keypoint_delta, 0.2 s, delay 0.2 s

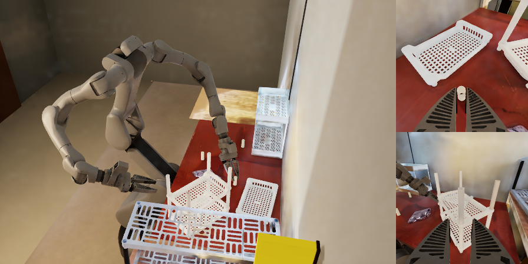R -212 1149 1225, 91 39 15, 16 0 -99, 50. L 213 1353 1510, 26 77 -58, -91 0 -41, 19. Camera 1398, 0 56 83, 100 0 0

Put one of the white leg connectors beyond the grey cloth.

R500500500499500504500500496 L499501500489500494511500504
